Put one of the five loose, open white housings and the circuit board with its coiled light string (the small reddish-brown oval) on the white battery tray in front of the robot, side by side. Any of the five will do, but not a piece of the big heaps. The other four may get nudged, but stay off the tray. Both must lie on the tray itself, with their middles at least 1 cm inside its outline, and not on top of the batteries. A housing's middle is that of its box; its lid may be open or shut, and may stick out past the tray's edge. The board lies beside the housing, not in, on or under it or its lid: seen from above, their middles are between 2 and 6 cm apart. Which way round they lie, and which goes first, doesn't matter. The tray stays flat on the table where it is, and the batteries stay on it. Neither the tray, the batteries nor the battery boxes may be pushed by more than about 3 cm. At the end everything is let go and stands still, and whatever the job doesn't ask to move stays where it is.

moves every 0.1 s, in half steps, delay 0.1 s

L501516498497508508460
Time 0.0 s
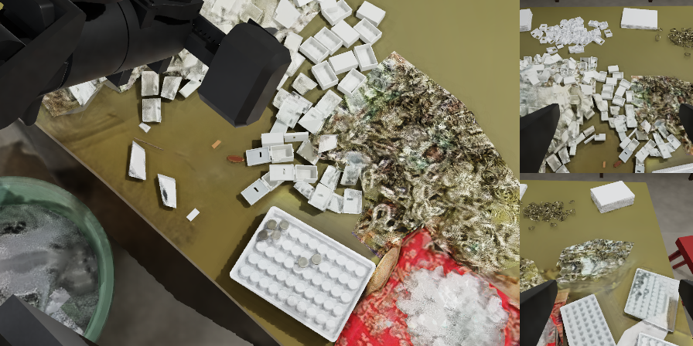C568 R583615253555563555573496432087 L497615335551564558574502433086

L501532498495516514460
L501556496493532527460
L502574494490542535472
L503588492487548542493
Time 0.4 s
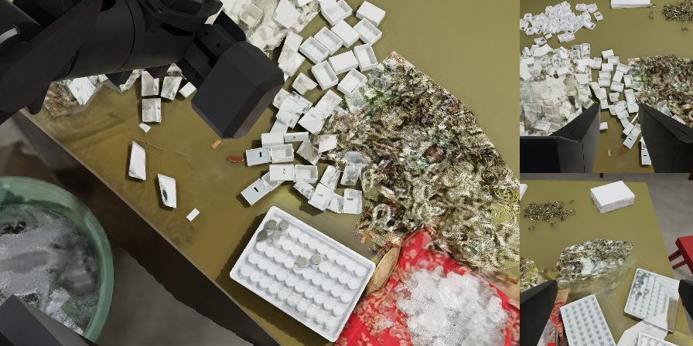C568 R583615253555563555573496432087 L497626334549575544559509420024

L503592492487550545500
L502594494487554545500
L502594494487554545500
L502592494487552545500
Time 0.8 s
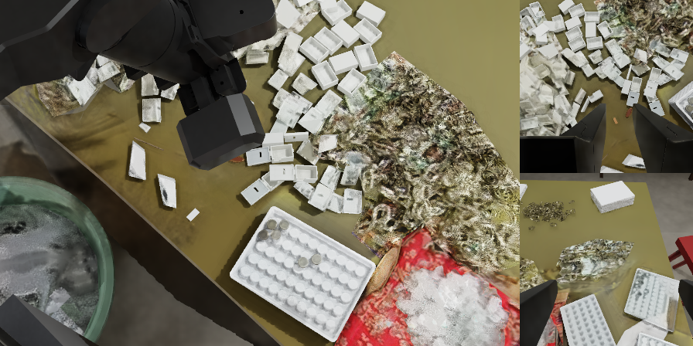C568 R583614253555563555573496432087 L497644332535591520522513403019

L501592496487552545500
L501592496487552545500
L499592494487552545500
L501586496490542537500
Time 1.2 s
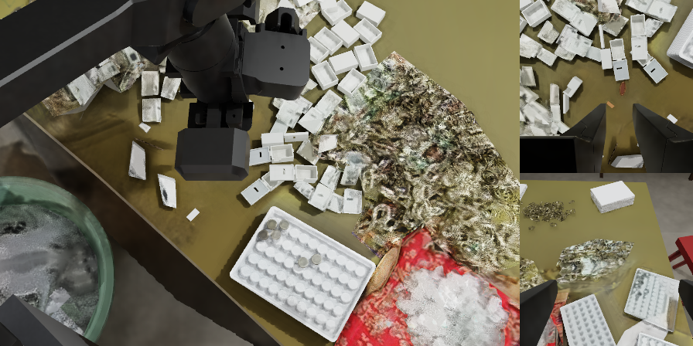C568 R583614253555563555573496432087 L497663330509600502483504402019

L500580497492532529500
L501558498495518514500
L500540500499506504500
L501520498
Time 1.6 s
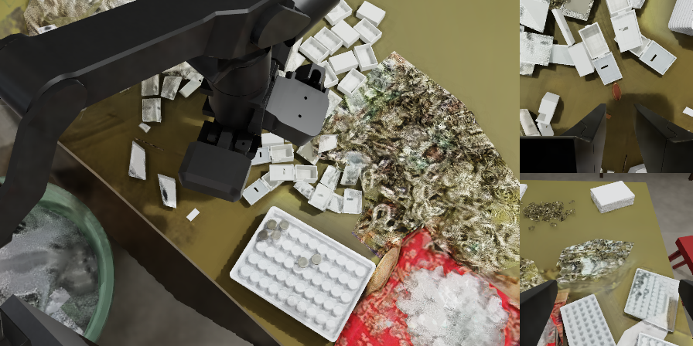C568 R583614253555563555573496432087 L496675330497600498468497405019

L500506500
hold
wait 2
L497512500500490500500
L493524500500478500500
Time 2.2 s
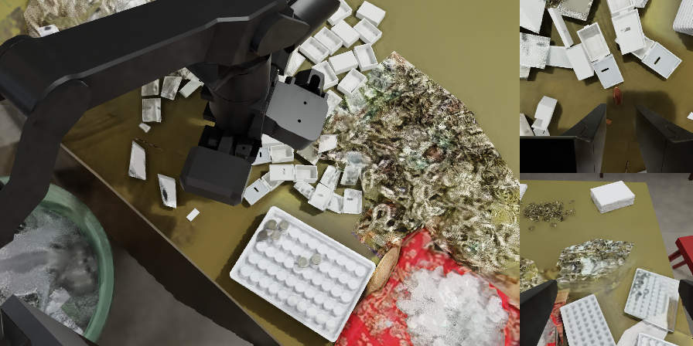C568 R583614253555563555573496432087 L496677329497600498470497405019

L492530501500474500500
L494530501500478500500
L496518499500490500500
L498508499
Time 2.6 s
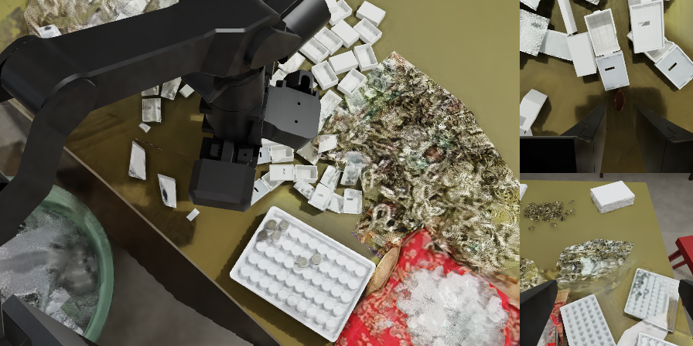C568 R583614253555563555573496432087 L495682330497600498485498401019

hold
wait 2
L500502500
L498506499
L498510499
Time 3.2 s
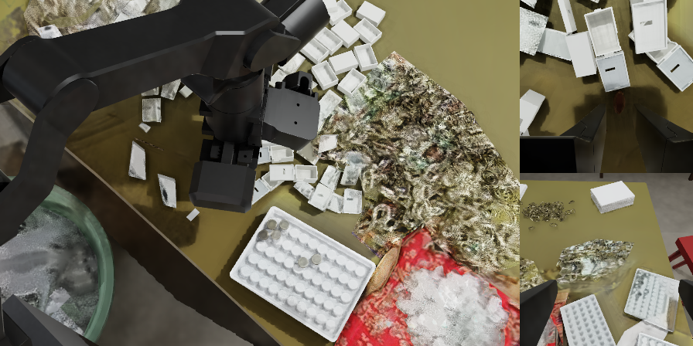C568 R583614253555563555573496432087 L495682329497600498484498401019

L501510498
L501510498
L500510500
L500512500
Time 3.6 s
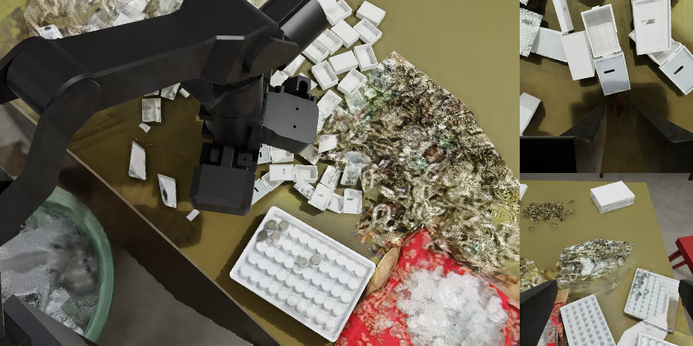C568 R583614253555563555573496432087 L495684329497600498484498401019

L497510500
L498508499
L500500500
L500500500
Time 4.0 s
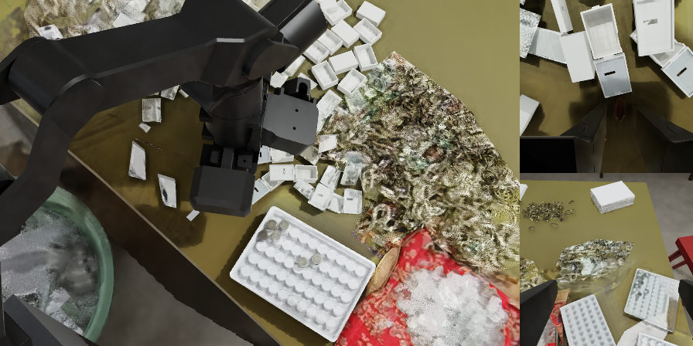C568 R583614253555563555573496432087 L495685329497600498484498401019

hold
hold
hold
L500502500500500500495
L500502500500500500495
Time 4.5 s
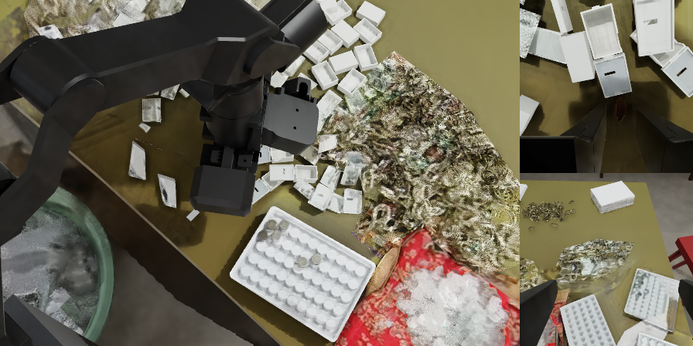C568 R583614253555563555573496432087 L495685330497600498484498401018

L500502500500500500492
L500502497500500500495
L500502497500500500495
L500502497500500500495
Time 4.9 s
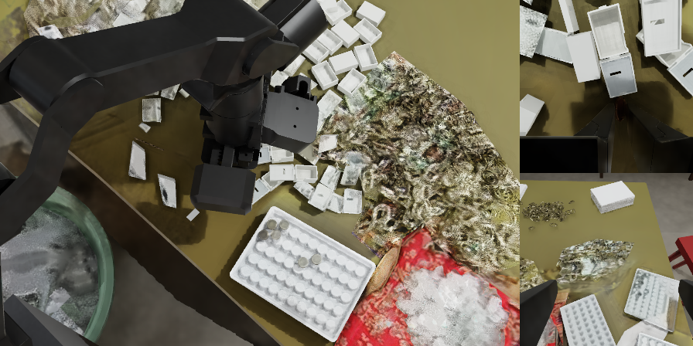C568 R583614253555563555573496432087 L495685330497600500484499401007

L500500497498500499495
L500502497497500500495
L498502499499500502506
hold
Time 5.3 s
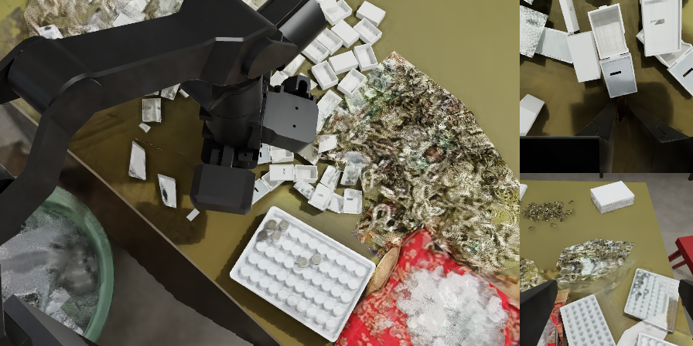C568 R583614253555563555573496432087 L495685330497600500484499401007

hold
hold
hold
L501486498
L501472498
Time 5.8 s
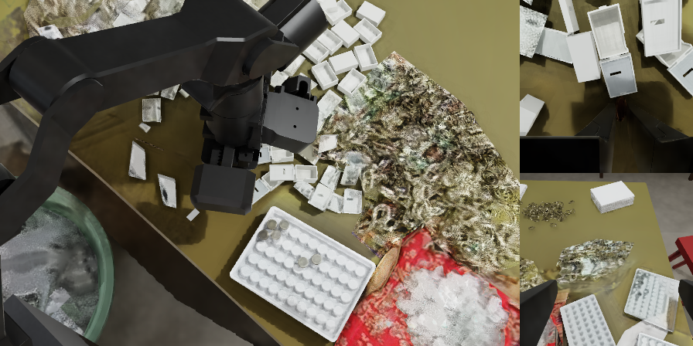C568 R583614253555563555573496432087 L495685330497600499484498401007

L503446492
L508426489
L527436458
L541454426
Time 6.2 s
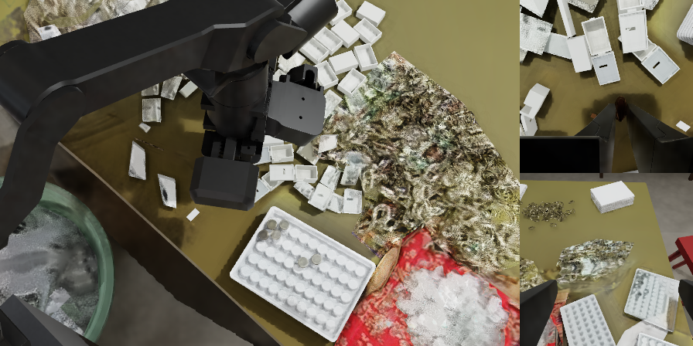C568 R583614253555563555573496432087 L497673325496600498484497401007

L549478407
L550490406
L550498403
L551498404
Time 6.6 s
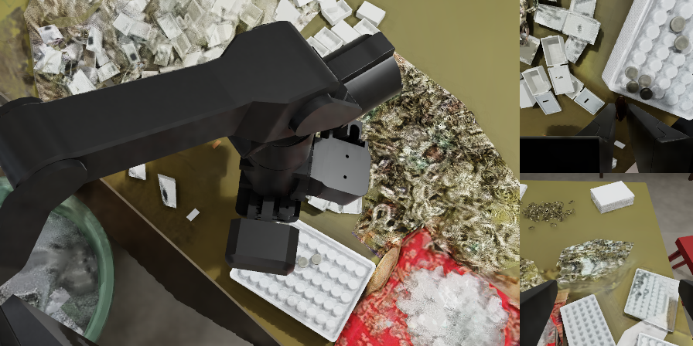C568 R583614253555563555573496432087 L507671306496600499484498401007

L545498417
L539498427
L529498452
L520498468
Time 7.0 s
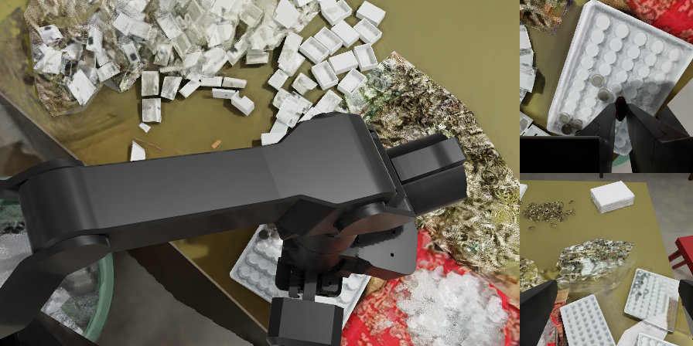C568 R583614253555563555573496432087 L514671291496600500484499401007

L511496488
L504496498
hold
hold
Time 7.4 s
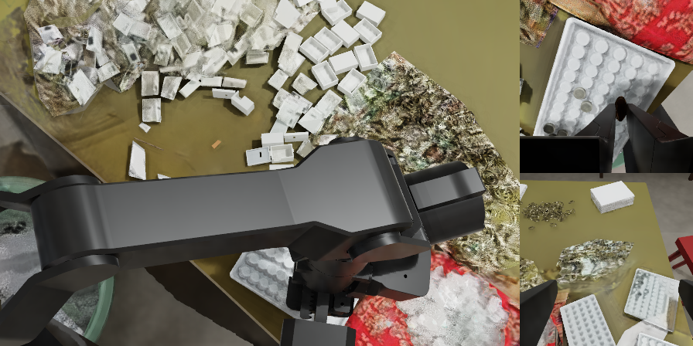C568 R583614253555563555573496432087 L516671290496600500484499401007

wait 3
L497508498
L495518494
L492528494
L492532494
L493528495
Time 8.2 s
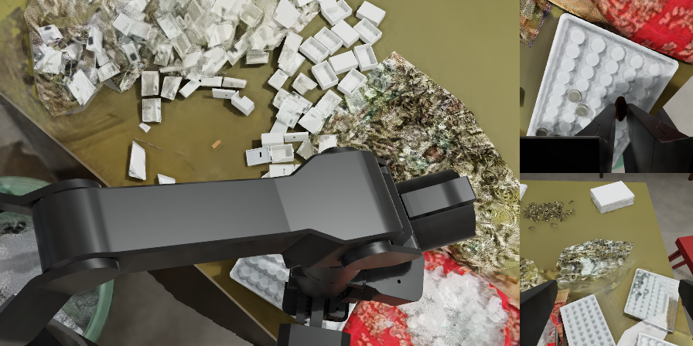C568 R583614253555563555573496432087 L514675289496600500484499401007

L497522498
L498510499
L498504499
L500500500
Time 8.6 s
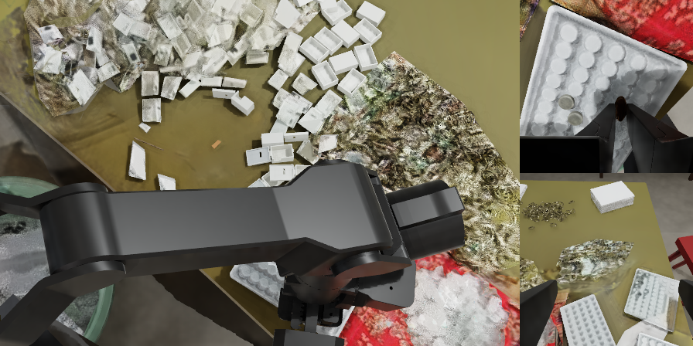C568 R583614253555563555573496432087 L514678288496600500484499401007

L501502498
L501500498498500499519
L498502499497500500519
L499500502500500500512
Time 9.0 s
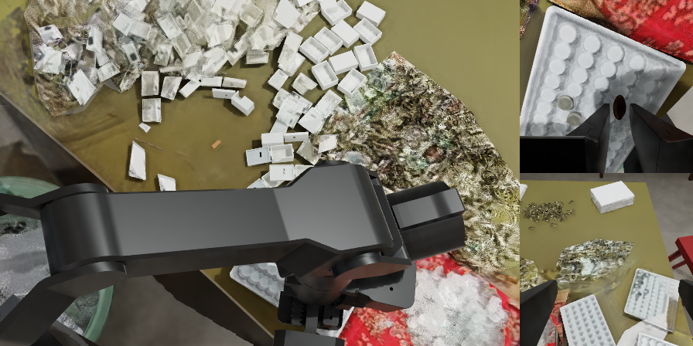C568 R583614253555563555573496432087 L514678288496600500484499401028

hold
hold
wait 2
L500482500
L499466502
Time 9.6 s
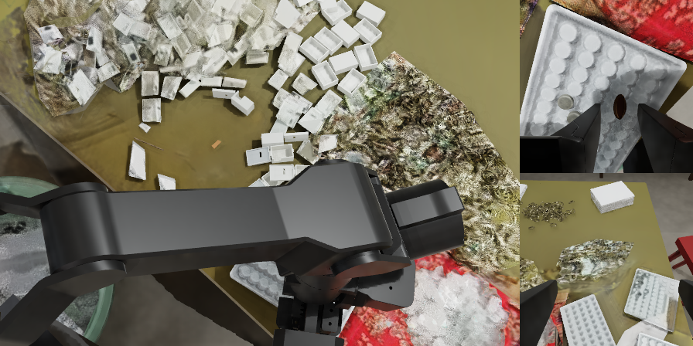C568 R583614253555563555573496432087 L514677288497600500484499401026

L493458537500508500500
L482462570500516500500
L471482602500526500500
L466498616500534500500
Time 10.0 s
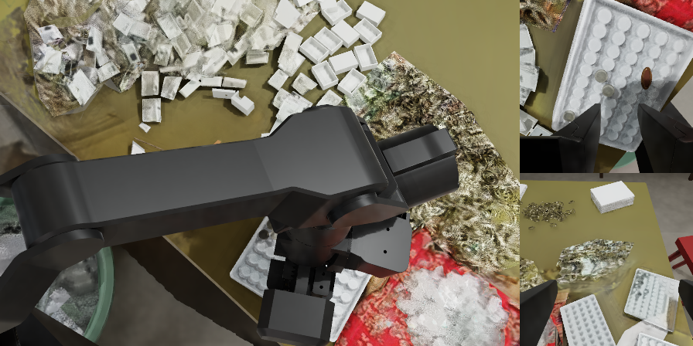C568 R583614253555563555573496432087 L511670300496600499475498403026

L463504624500538500500
L466504623501538498500
L466504623500536500500
L465506625500536500500
